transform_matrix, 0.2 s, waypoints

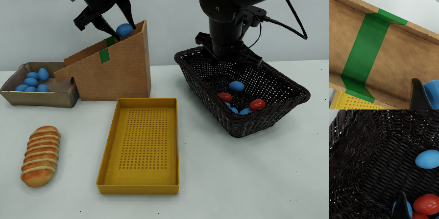R 524 -123 109, 45 -20 -87, -60 -79 -12, 53. L 562 116 191, 31 -37 -88, 34 -82 47, 36. Camera 29 13 416, 75 2 -66, 1 -100 -2
right matrix: 0.669 -0.596 0.445 0.524 -0.575 -0.794 -0.198 -0.123 0.471 -0.123 -0.873 0.109; gripper: 0.053
left matrix: 0.890 0.340 0.305 0.562 0.440 -0.817 -0.373 0.116 0.123 0.466 -0.876 0.191; gripper: 0.036

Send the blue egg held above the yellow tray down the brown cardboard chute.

right matrix: 0.652 -0.633 0.418 0.530 -0.583 -0.771 -0.257 -0.136 0.485 -0.076 -0.871 0.096; gripper: 0.054
left matrix: 0.878 0.323 0.354 0.574 0.445 -0.822 -0.354 0.118 0.177 0.469 -0.866 0.189; gripper: 0.000
